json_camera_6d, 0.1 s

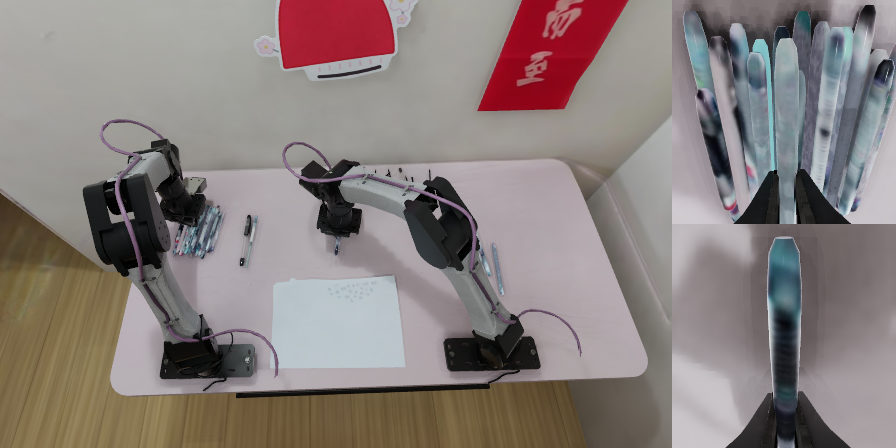R 8 28 1018, 0 49 87, 99 13 -8, 8. L -372 -4 1023, 2 51 86, 99 8 -7, 8. Camera 934, -1 -48 -88
{"right": {"position": [0.008, 0.028, 1.018], "rotation": [0.156, -0.863, 0.481, 0.988, 0.135, -0.078], "gripper": 0.008}, "left": {"position": [-0.372, -0.004, 1.023], "rotation": [0.105, -0.856, 0.506, 0.994, 0.082, -0.068], "gripper": 0.008}}

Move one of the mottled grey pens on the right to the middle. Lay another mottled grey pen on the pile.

{"right": {"position": [0.009, 0.036, 1.026], "rotation": [0.121, -0.863, 0.490, 0.992, 0.090, -0.087], "gripper": 0.003}, "left": {"position": [-0.374, 0.001, 1.030], "rotation": [0.118, -0.862, 0.493, 0.993, 0.093, -0.074], "gripper": 0.005}}
